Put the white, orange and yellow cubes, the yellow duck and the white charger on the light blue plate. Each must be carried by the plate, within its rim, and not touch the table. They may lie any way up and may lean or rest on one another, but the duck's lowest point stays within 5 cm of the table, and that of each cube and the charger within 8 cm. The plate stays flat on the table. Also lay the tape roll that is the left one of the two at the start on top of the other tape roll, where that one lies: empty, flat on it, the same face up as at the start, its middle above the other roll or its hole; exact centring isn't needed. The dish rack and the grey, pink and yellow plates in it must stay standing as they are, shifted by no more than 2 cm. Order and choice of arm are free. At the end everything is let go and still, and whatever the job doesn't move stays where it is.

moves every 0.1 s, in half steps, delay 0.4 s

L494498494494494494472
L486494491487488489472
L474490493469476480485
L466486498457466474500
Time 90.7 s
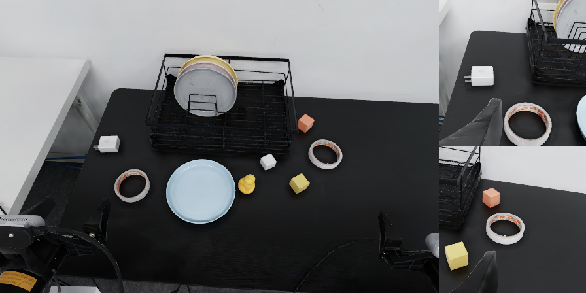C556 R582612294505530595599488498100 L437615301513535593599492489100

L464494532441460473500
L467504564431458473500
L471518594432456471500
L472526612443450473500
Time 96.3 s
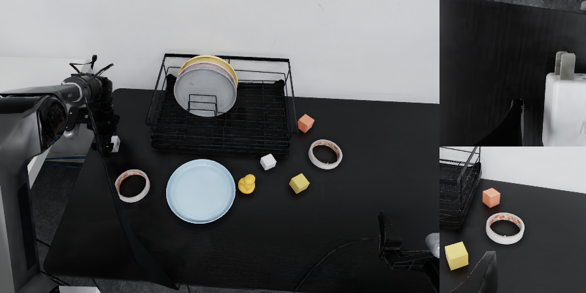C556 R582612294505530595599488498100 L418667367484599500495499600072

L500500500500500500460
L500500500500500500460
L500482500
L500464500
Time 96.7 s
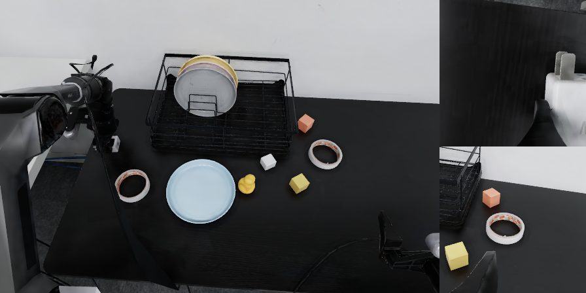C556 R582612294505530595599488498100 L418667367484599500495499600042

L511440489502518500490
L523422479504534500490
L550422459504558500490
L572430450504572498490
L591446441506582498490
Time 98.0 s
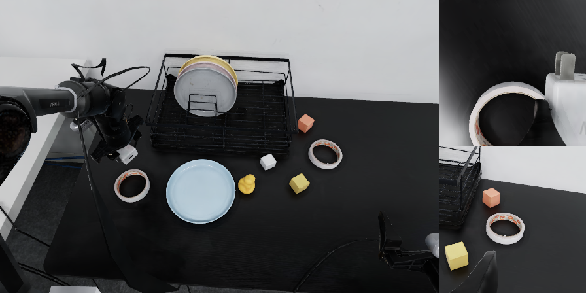C556 R582612294505530595599488498100 L443649346491599512569497572043

L606514461504574500490
L592520465504566500490
L581528470502562502490
L561536477502554502490
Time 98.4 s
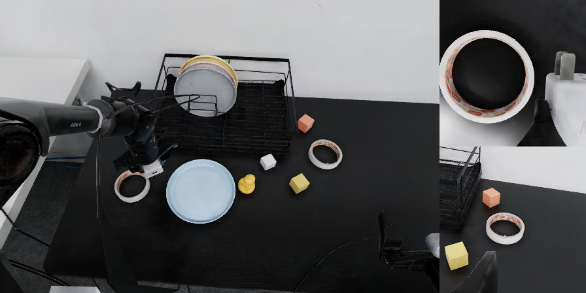C556 R582612294505530595599488498100 L461651337497599515593498536043

L547546480500548504490
L527552489500532502490
L516554495500518502490
L510546497500508500490
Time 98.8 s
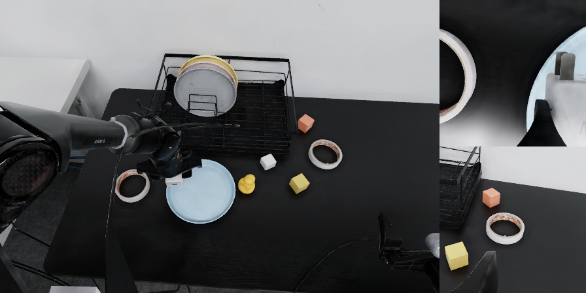C556 R582612294505530595599488498100 L474655332502599517600498502043

L508536500
L508520498500502498515
L506510498500500500515
L506506498500500500512
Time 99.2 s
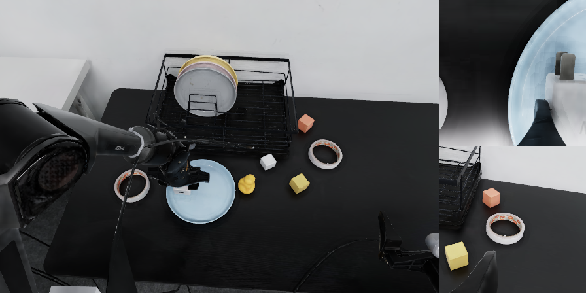C556 R582612294505530595599488498100 L476663331503599516599499488043

L506506498
L506506498
L506506498
L506504498
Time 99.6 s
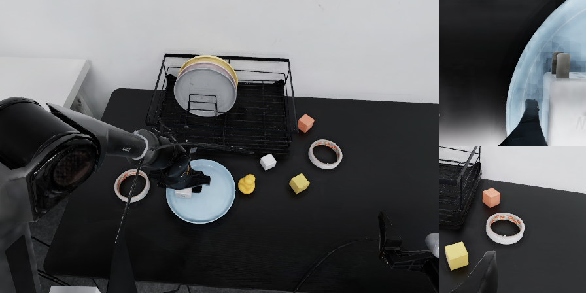C556 R582612294505530595599488498100 L477665331503599516599499488056

L504502500
hold
hold
hold
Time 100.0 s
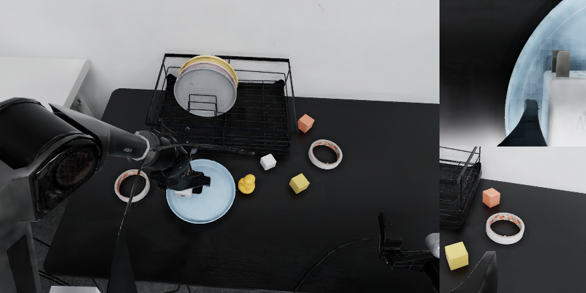C556 R582612294505530595599488498100 L477665330503599516599499488056

L502482502
L500464500
L508432500502506500500
L514406499502514500500
L552408501504536500500
L586422502504554498500
L614446502506566498500
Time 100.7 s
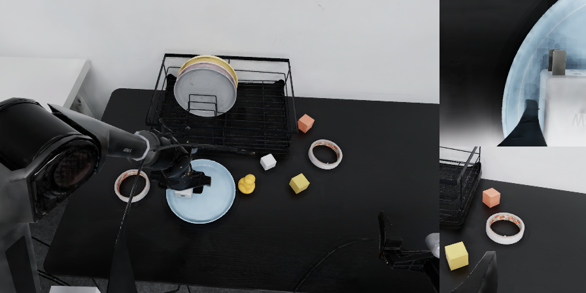C556 R582612294505530595599488498100 L477662330503599516599499488056

L628460503506568496500
L624476504506562496500
L616488500504556498500
L594494499502546500500
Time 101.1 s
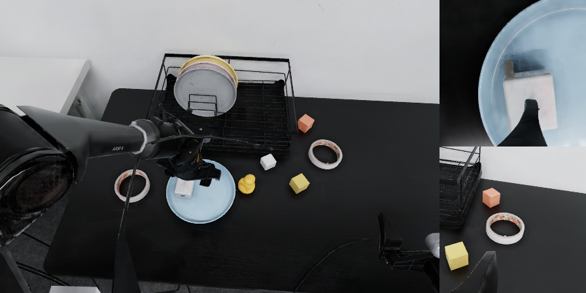C556 R582612294505530595599488498100 L489650331508598518593499464056

L578494498502540500500
L554496497502528500500
L538496496500520500500
L520496497500512500500
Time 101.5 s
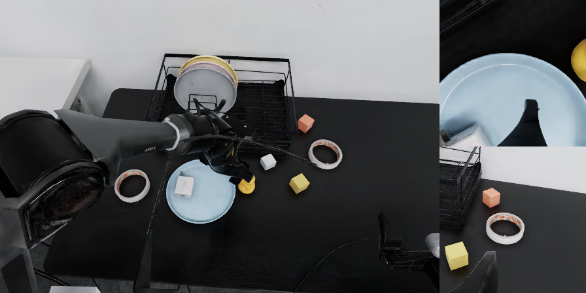C556 R582612294505530595599488498100 L509647333517597517577498436056

L510496497498506500500
L504498496
L502496496
L500496496
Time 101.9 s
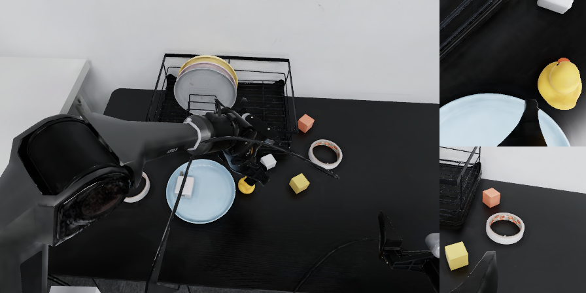C556 R582612294505530595599488498100 L516647333519597516568499427056

L500496498
L502496498
hold
hold
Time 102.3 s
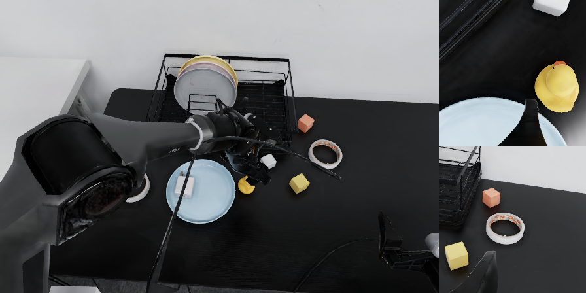C556 R582612294505530595599488498100 L516647333519597516567499426056

hold
hold
L506516504
L510534507
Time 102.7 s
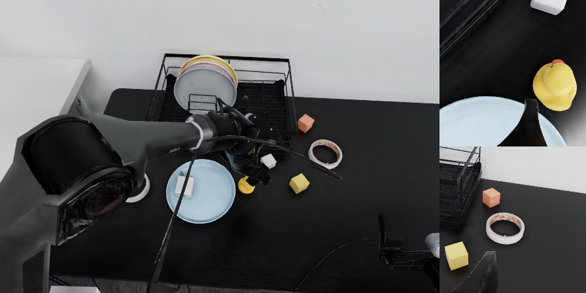C556 R582612294505530595599488498100 L517647333519597515567498426056

L515556511
L519568513
L519564513
L517556511
L512540509
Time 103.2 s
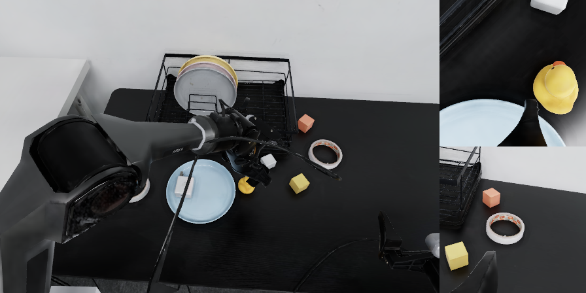C556 R582612294505530595599488498100 L517651333518597514567498426056

L508528510
L506514508
L506506508
L504502506
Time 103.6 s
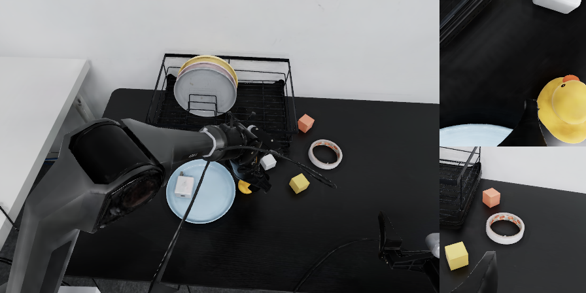C556 R582612294505530595599488498100 L519661334518597514566498425056

L504502506
L502502504
L502502504
L502502504
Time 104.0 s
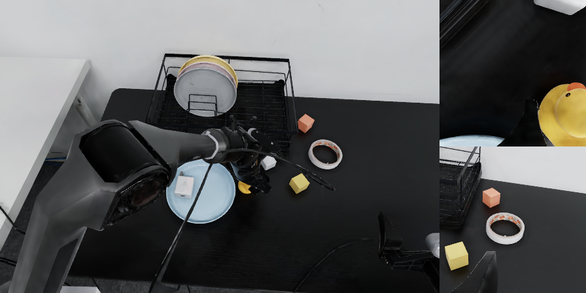C556 R582612294505530595599488498100 L520663334518597514566498425056

hold
hold
hold
hold
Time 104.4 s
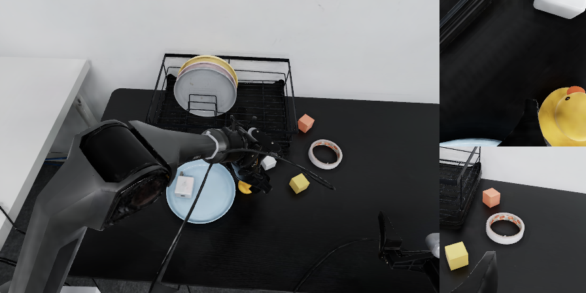C556 R582612294505530595599488498100 L520663335519597515566498425056

L498500500500502500460
L498500500500502500460
L498500500500502500460
L498500500500500500477
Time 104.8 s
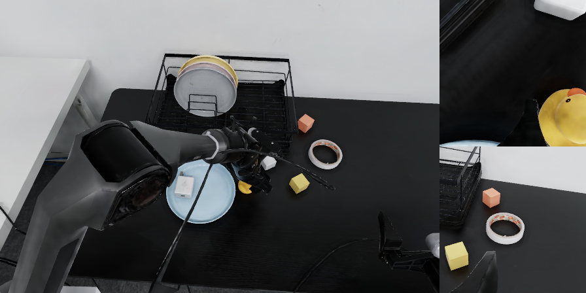C556 R582612294505530595599488498100 L520663335519597515567498426056

L498500500500500500477
L498500500500500500477
L498482500
L498462498
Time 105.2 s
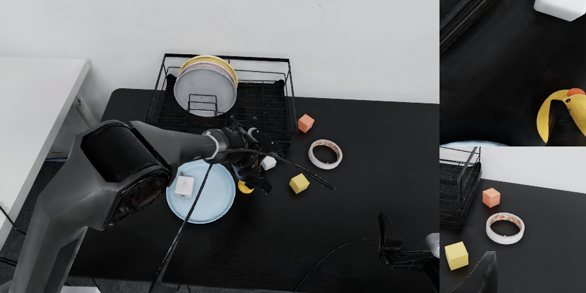C556 R582612294505530595599488498100 L520663335519597515567498426023

L476436495500494500490
L454414494500486500490
L422430494500476500490
L398458493498468502490
L410502495498472502490
L434532497500478500490
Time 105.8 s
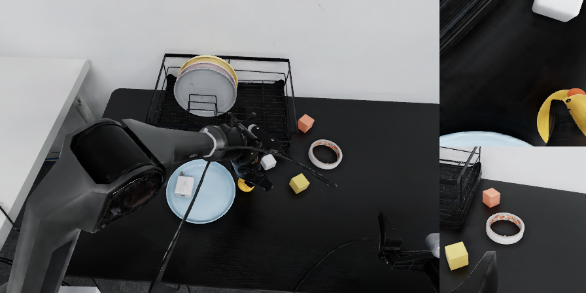C556 R582612294505530595599488498100 L518655334520597516567498426023

L468546500502486498490
L488548503502492498490
L496542502
L498536500
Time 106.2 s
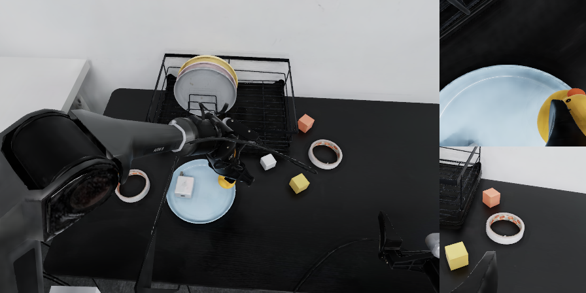C556 R582612294505530595599488498100 L504653333516597517578499437023

L496522498498498500530
L496512496498498500530
L496508496498498500523
L496506496
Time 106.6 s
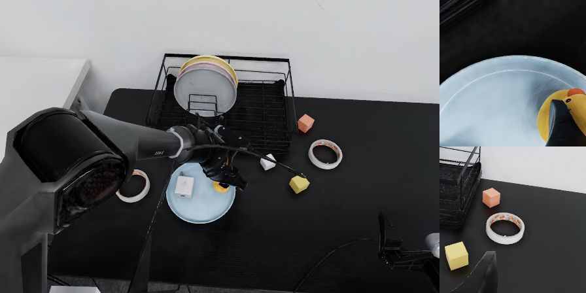C556 R582612294505530595599488498100 L503659334517597519579498439023

L496506496
L496506496
L496506496
L496504496
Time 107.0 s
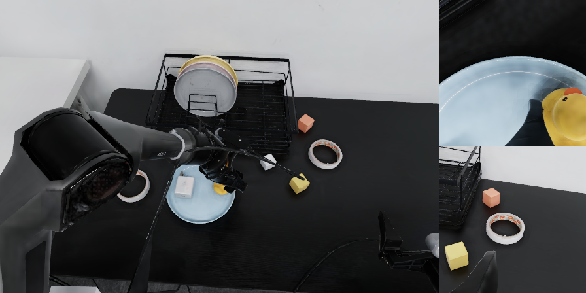C556 R582612294505530595599488498100 L503660334517597519579498439051

hold
hold
hold
hold
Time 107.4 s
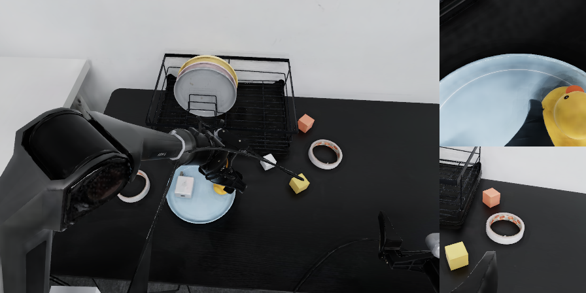C556 R582612294505530595599488498100 L503661333516597519579498439051

L500482500
L500464498
L508432496500504502500
L518404495500510504500
L570412498500524504510
L618428498500536504510
L652458494498542502506
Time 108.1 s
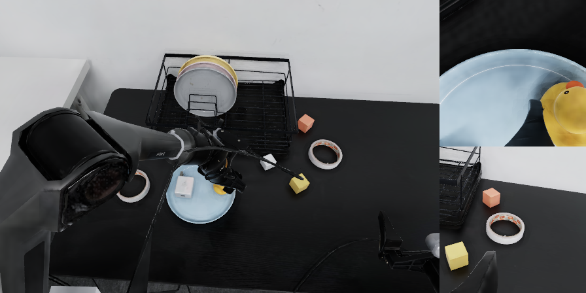C556 R582612294505530595599488498100 L502658333516597518580498440051

L658486488496544502500
L646504487496540502500
L635508485498536500500
L613504486500530500500
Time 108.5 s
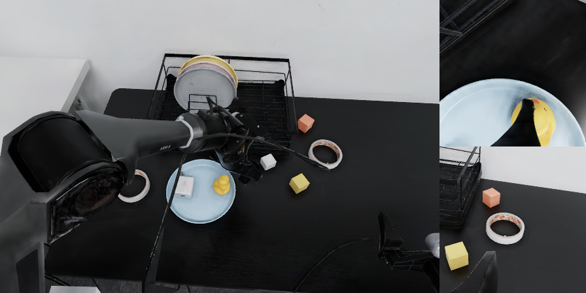C556 R582612294505530595599488498100 L517646335517597516570499429061

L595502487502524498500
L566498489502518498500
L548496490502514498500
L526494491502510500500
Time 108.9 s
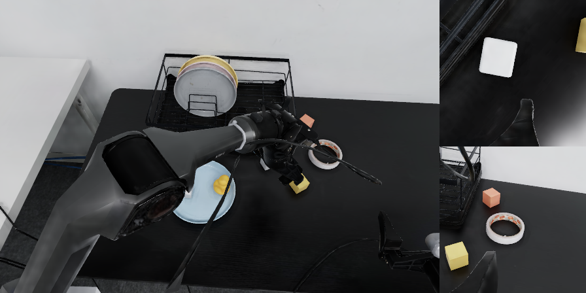C556 R582612294505530595599488498100 L540649334520597511555498416061

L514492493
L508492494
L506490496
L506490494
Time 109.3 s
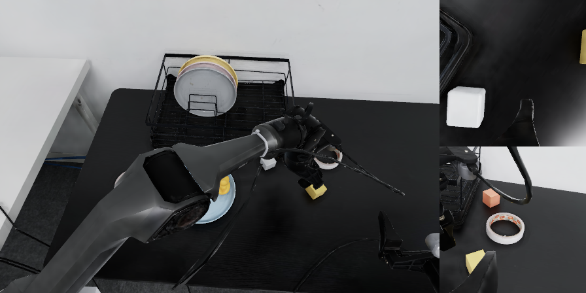C556 R582612294505530595599488498100 L549650333522597510548498412061

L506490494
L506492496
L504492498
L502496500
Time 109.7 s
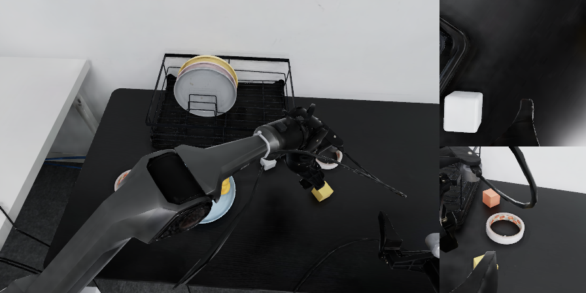C556 R582612294505530595599488498100 L549650333522597510548498412061

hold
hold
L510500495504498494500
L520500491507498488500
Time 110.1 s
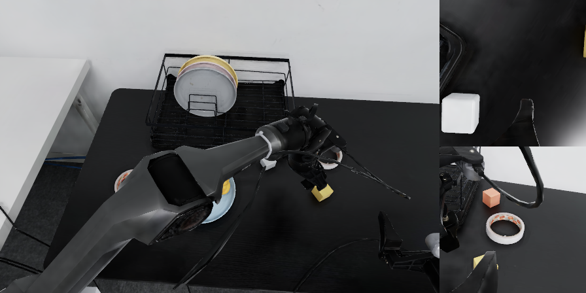C556 R582612294505530595599488498100 L550649332522597510546498411061

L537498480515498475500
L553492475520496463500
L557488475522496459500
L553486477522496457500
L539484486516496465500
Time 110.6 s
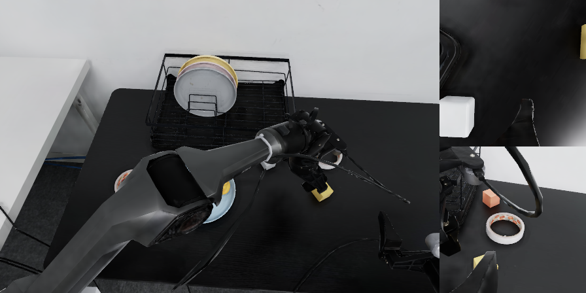C556 R582612294505530595599488498100 L552651330526596512546499411061

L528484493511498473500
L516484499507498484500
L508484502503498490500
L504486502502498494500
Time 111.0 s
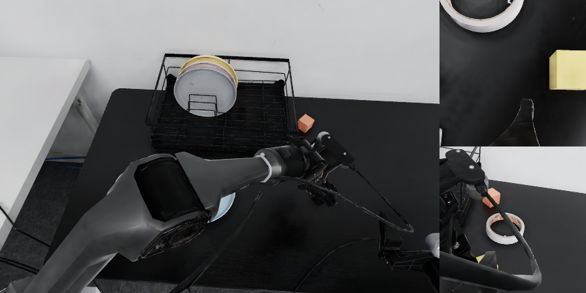C556 R582612294505530595599488498100 L560651325544587523546499411061

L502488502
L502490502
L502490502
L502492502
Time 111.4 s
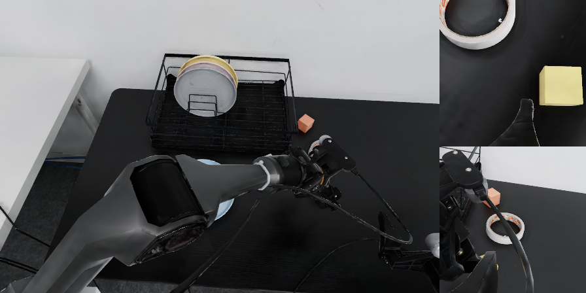C556 R582612294505530595599488498100 L562651325549584525546499411061

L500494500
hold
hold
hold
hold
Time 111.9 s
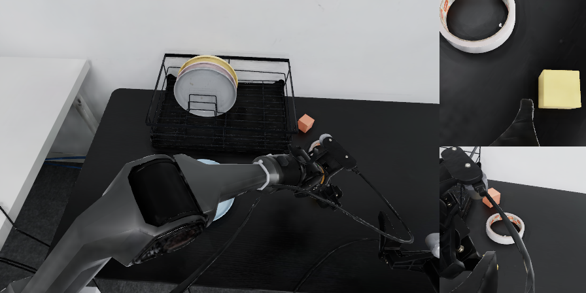C556 R582612294505530595599488498100 L562650325550583525547499412061

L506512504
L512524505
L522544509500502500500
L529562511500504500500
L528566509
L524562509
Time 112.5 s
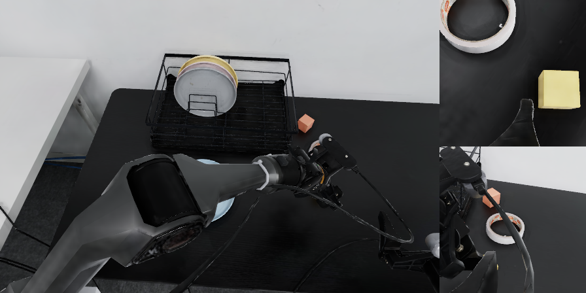C556 R582612294505530595599488498100 L562650325550583525547498412061

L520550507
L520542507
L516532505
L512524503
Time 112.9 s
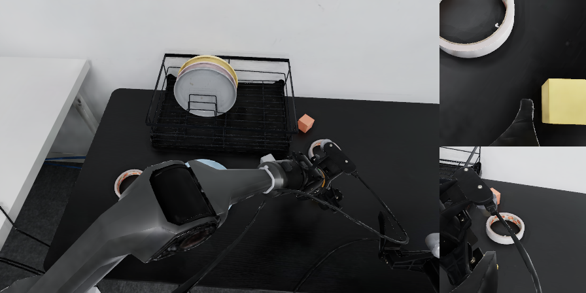C556 R582612294505530595599488498100 L566659327550583525546499411061

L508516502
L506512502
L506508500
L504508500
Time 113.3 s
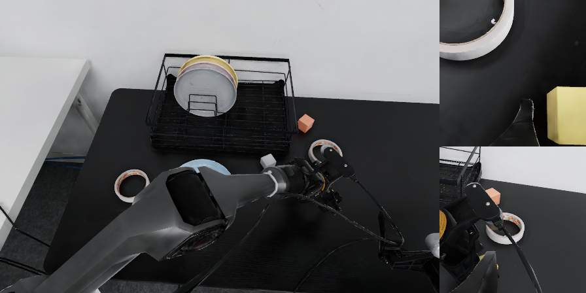C556 R582612294505530595599488498100 L568664328550583525546499411061

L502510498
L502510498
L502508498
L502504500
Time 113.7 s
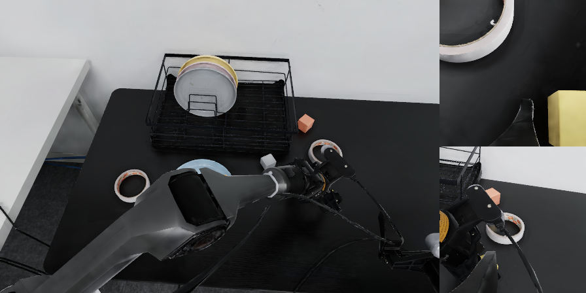C556 R582612294505530595599488498100 L568664328551583525546499411061

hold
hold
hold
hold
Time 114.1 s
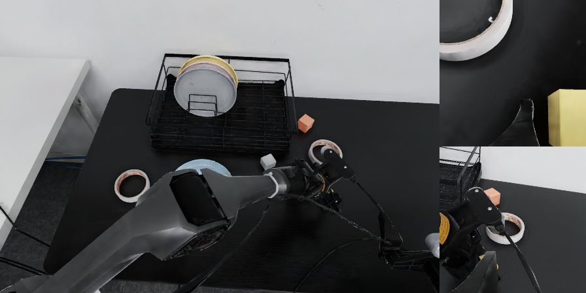C556 R582612294505530595599488498100 L568666328551583525546499411061

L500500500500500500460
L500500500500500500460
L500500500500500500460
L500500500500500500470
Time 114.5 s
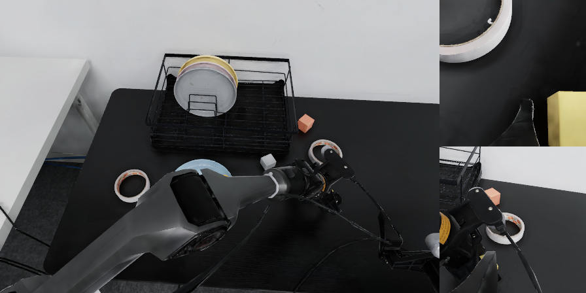C556 R582612294505530595599488498100 L569665328551583525545499411061

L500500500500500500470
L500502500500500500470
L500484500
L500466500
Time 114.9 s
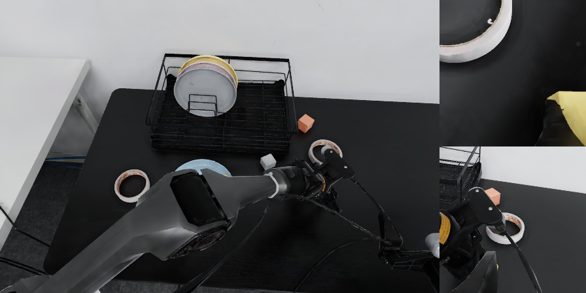C556 R582612294505530595599488498100 L569665328551583525545499411030

L472442503500496500490
L446420509500490498490
L403422519498484498490
L369436533498478498490
L344456540500474500490
